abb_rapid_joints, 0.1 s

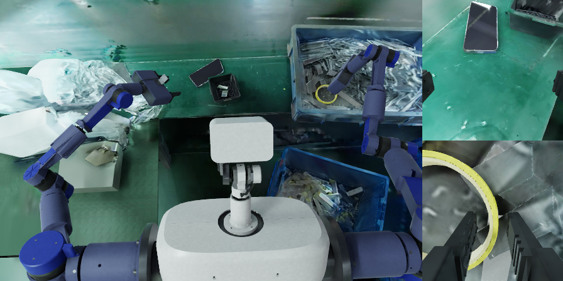R joints 0 73 99 -45 13 88 -70, 683 -488 29, 9 10 -99, 79 -62 1, 21. L joints -12 64 -25 -73 -76 42 24, 661 203 122, 42 -64 -65, -84 -55 0, 82. Camera 14 59 1218, 35 -1 -94, -4 -100 -1
T_ROB_R: MoveAbsJ [0.0,73.4,98.7,-45.3,12.7,88.3,-69.6], vmax, fine, tool0;
T_ROB_R: g_MoveTo 21.1;
T_ROB_L: MoveAbsJ [-12.0,64.5,-25.5,-73.5,-76.2,42.2,23.9], vmax, fine, tool0;
T_ROB_L: g_MoveTo 82.0;

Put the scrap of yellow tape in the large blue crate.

T_ROB_R: MoveAbsJ [0.2,73.3,98.7,-47.5,12.8,90.8,-69.2], vmax, fine, tool0;
T_ROB_R: g_MoveTo 21.7;
T_ROB_L: MoveAbsJ [-12.3,64.6,-25.1,-73.8,-75.4,42.6,23.1], vmax, fine, tool0;
